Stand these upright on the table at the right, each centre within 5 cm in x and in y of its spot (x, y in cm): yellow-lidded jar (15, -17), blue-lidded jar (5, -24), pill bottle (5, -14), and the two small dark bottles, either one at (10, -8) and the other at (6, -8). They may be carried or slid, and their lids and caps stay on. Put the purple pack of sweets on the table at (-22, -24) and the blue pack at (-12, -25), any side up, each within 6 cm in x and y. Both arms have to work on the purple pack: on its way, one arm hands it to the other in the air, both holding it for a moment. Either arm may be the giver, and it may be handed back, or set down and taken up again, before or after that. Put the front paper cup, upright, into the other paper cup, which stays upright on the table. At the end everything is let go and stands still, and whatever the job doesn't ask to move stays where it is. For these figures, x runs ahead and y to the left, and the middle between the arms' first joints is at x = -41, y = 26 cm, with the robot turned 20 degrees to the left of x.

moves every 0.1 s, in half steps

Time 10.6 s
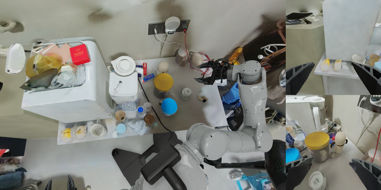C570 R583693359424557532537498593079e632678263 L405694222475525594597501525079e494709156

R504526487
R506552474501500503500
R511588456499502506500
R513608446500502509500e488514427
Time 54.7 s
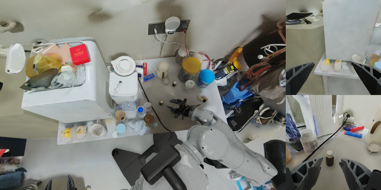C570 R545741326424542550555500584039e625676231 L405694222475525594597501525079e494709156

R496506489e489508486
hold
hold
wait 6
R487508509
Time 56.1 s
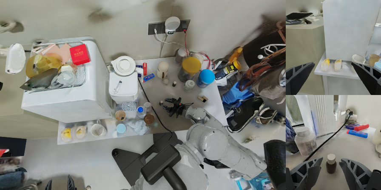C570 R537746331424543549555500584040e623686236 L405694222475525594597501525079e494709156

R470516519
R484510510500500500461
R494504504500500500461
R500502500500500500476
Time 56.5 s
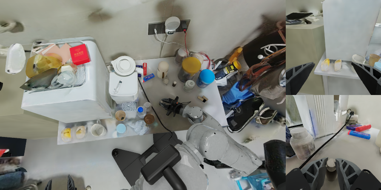C570 R534747332424542549555501584018e622689239 L405694222475525594597501525079e494709156

R503502499500500500483
R503504499500500500483
R501504498500500500483
R501490498
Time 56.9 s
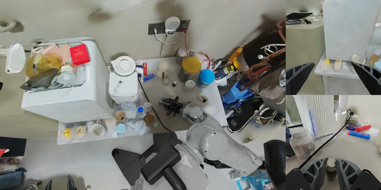C570 R534747332424542549555501584018e622689239 L405694222475525594597501525079e494709156

R501478498
R500468500
R500466500
R500478500
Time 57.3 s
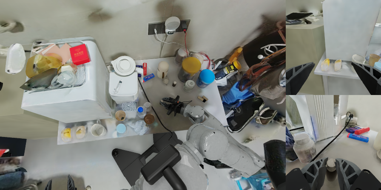C570 R534742332424542549555501584018e623687238 L405694222475525594597501525079e494709156

R500492500
hold
hold
R520492519500510500490
R540488536500518500490
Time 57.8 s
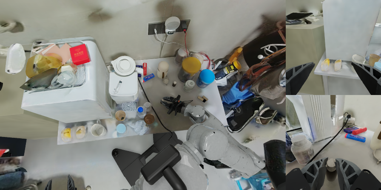C570 R537741335426542552558501581018e622687237 L405694222475525594597501525079e494709156

R559488552501534498490
R566492560501546498490
R562492556501552503490
R556492553503554504490
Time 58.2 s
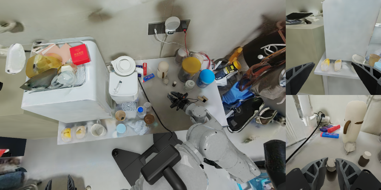C570 R551740346448543574582500557018e617691230 L405694222475525594597501525079e494709156

R548496547501554503490
R541498543501552503490
R535498538503552504490
R532500534501552503490
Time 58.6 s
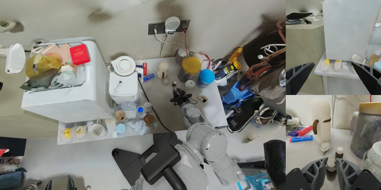C570 R562741355482543588598499521018e604700226 L405694222475525594597501525079e494709156

R523502530501546503490
R519504530503542504490e418554508
R511520519501528503490e438538507
R501528512501514503490
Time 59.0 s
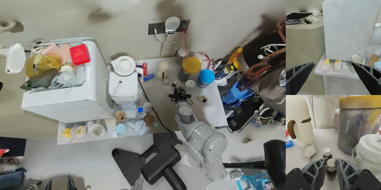C570 R566744359504543590600500496018e591709227 L405694222475525594597501525079e494709156

R500526504
R499522502
R500512500500500500514
R497502501500500500514
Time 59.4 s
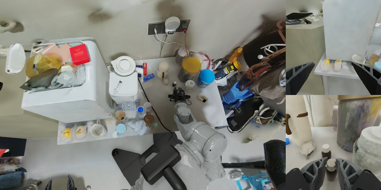C570 R566748359505543590600500494025e590710227 L405694222475525594597501525079e494709156

R497500501500500500511
hold
hold
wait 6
R501484494
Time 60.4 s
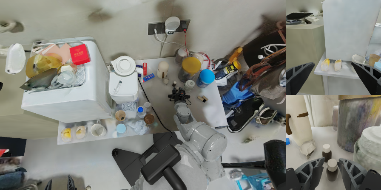C570 R566747359505543590600500494031e590710227 L405694222475525594597501525079e494709156

R499466488
R493452483497494505500
R485446481493490510500
R472454488483480521500
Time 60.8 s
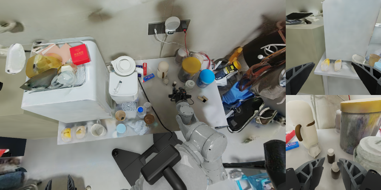C570 R562739356496548588600507500031e591709226 L405694222475525594597501525079e494709156

R455466495476470530500
R458466504477468533500
R454466506477468533500
R456466507477468533500
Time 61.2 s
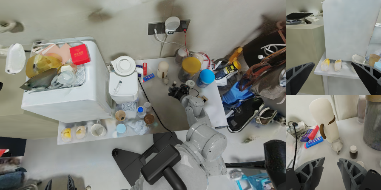C570 R551735354463560571592534520031e595711234 L405694222475525594597501525079e494709156

R456466507476468535500e540510581
R457470510475470532500e583480593
R459476511473472527500
R453482519470482519500
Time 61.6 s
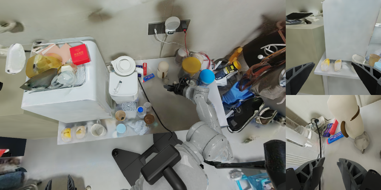C570 R540729355436559548575560527031e607709253 L405694222475525594597501525079e494709156

R446480531470490514500e536480612
R429476543469500509500e529470629
R428480554466510501500
R419478564465518494500
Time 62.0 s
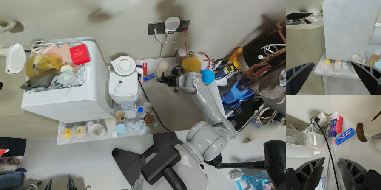C570 R526726364434567535572569506031e610703279 L405694222475525594597501525079e494709156

R415478576464526487500e474434673
R414480578463530484500e443436662
R422488580464532482500
R423498573467536486500
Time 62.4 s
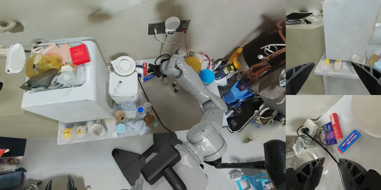C570 R512726379452583527577555468031e597694308 L405694222475525594597501525079e494709156

R423506569469538491500
R431526557470540492500e390474563
R440542553470544492500e398466552
R451558549472546488500
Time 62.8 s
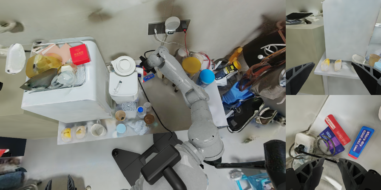C570 R500735390466592521565539434031e574690320 L405694222475525594597501525079e494709156

R453566544471546490500
R461554532477536493500
R469540527483530494500
R481518515492516498500
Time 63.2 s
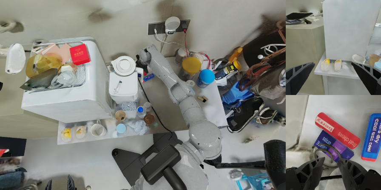C570 R493746396476596514548524415031e555685323 L405694222475525594597501525079e494709156

R491500504
R501498503
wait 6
R497510501500496500494
R496520500500492500494
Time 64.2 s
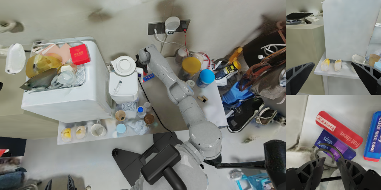C570 R493747397475596514549524416027e553684323 L405694222475525594597501525079e494709156

R492530498498490499489
R490534497498490499492
R492528498498496499495
R495522502
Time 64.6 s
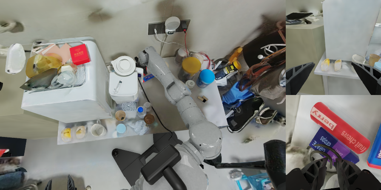C570 R491753397475596511552524418018e549683323 L405694222475525594597501525079e494709156

R496510503501500498482
R500502500501500498483
R500500500501500498495
R503502499501500498495
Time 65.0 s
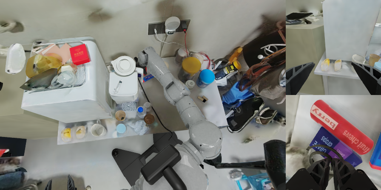C570 R491753397475596512553524418006e548682323 L405694222475525594597501525079e494709156

R503502499500500500495
R505494498
R505486498
R519476498501500498495
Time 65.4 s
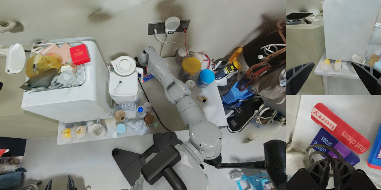C570 R492752397475596512553523418006e551683323 L405694222475525594597501525079e494709156

R531472496
R546468494499500493495
R553468488499500488495
R543468490501500489495
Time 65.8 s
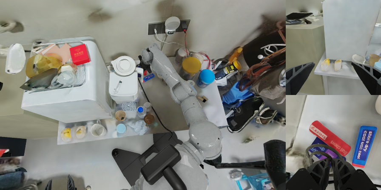C570 R501745395481598511554520418006e558684324 L405694222475525594597501525079e494709156

R537474489502500487495e538488510
R519486494502500492495e524486510
R509494500
R500498500
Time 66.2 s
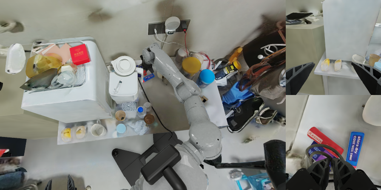C570 R505743394486598512555518418006e563683325 L405694222475525594597501525079e494709156

hold
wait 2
R509474500500498500495
R519450498502494501495
R530432488505492503495
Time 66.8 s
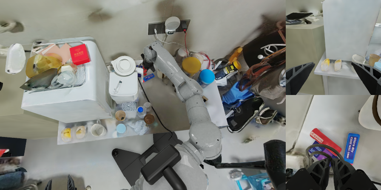C570 R507736393484598511557519420006e568682325 L405694222475525594597501525079e494709156

R540430473505492503495
R556462446505494498495
R557488421504496500495
R556512398499496502495e620484462
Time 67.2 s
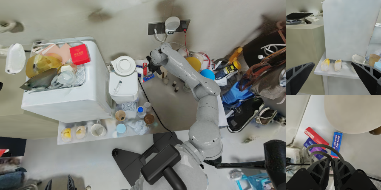C570 R516729380481597513559522422006e588677322 L405694222475525594597501525079e494709156

R556514396501498503495e617472458
R562520403500498500495
R558522406499498502495
R558528424
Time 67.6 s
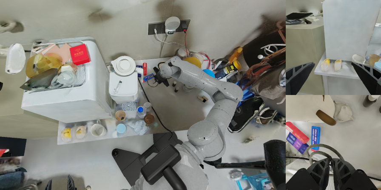C570 R526732361478597513558524422006e609670314 L405694222475525594597501525079e494709156

R558532437498500499495
R556536452497502501495
R556540461498504499495
R559550463496504500495
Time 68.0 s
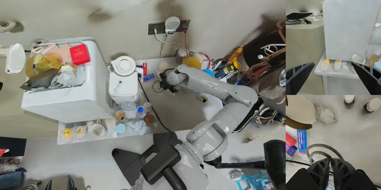C570 R535737354476596514557525422006e619665305 L405694222475525594597501525079e494709156

R565556463496504500495e538554429
R573566465495506502495e535584412
R570568468492510503495
R543556481495506502495
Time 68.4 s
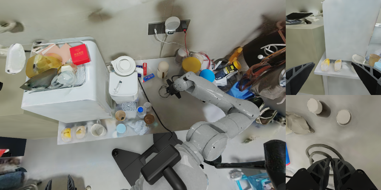C570 R547748349475596512554524419006e624676292 L405694222475525594597501525079e494709156

R522548491e499542466
R508536497e494542477
R497526496
R499512502502502501515
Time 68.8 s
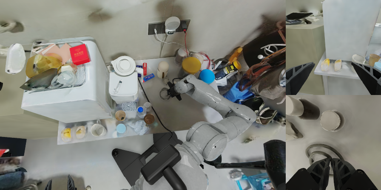C570 R549755348475596512553523419008e624681289 L405694222475525594597501525079e494709156

R502506501500502500515
R502502501500500500511
R500502500
hold
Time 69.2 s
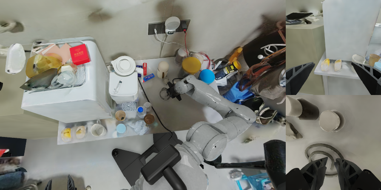C570 R549755348475596512553524419020e624681288 L405694222475525594597501525079e494709156

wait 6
R500482500
R500466500
R481444515503490499500
R465432529505480498500
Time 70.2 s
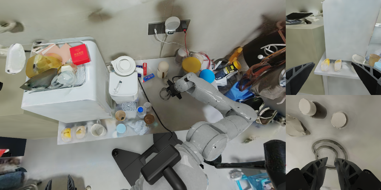C570 R547748349475596511557524421020e623679292 L405694222475525594597501525079e494709156

R445426551510470498509e472464573
R436430562511464496509e458462584
R429432570513464497510
R428432571513464497506
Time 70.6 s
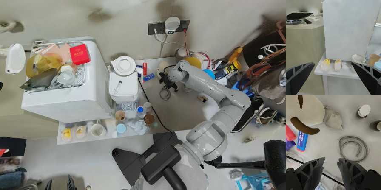C570 R535736360476596510576526440032e613675307 L405694222475525594597501525079e494709156

R417446572510466498510
R402460574508468497508
R400484571504472496513
R403502568501478494509e384490562
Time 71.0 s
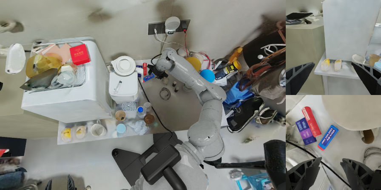C570 R518732374478597509588524459046e592683319 L405694222475525594597501525079e494709156

R436540555493494492515
R462568544489506490511
R485578526487512491512
R493568514487514496507e454494511
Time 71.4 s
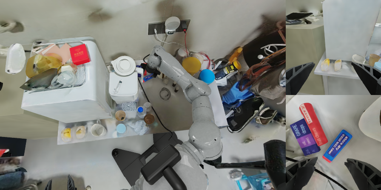C570 R511745382483599502588516455062e576683324 L405694222475525594597501525079e494709156

R501536507492508498500e480488508
R506510505
R499498502
hold
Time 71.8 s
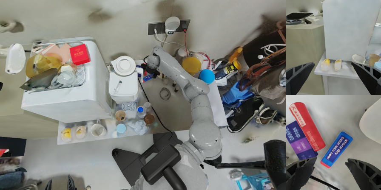C570 R511748383485599500587514453064e574682325 L405694222475525594597501525079e494709156

hold
R496510498
R495522497
R496534498
R499540497
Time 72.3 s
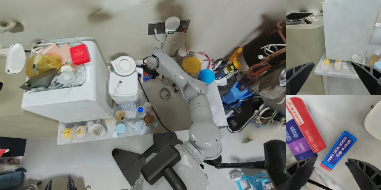C570 R510752383484599501587515453064e573683324 L405694222475525594597501525079e494709156

R499534497e496494504
R499526497e497490505
R505510503502502496460
R504502502501502498460
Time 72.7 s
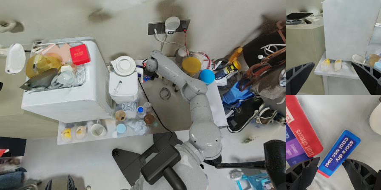C570 R509757382485599500587514452043e572682325 L405694222475525594597501525079e494709156

R502500501500500500460
R504500502500500500466
R502500501500500500466
R502500501500500500466
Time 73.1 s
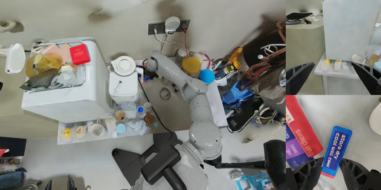C570 R510757382485599500587514452035e572682325 L405694222475525594597501525079e494709156

R503496499506490496490
R504492496512482495490
R501474494512482495490
R504460493509486496490
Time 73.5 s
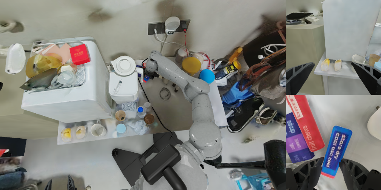C570 R510753381487599505592514462035e575681325 L405694222475525594597501525079e494709156

R501454498504492497490
R500458500e511470510
R496474503e507476508
R502490505
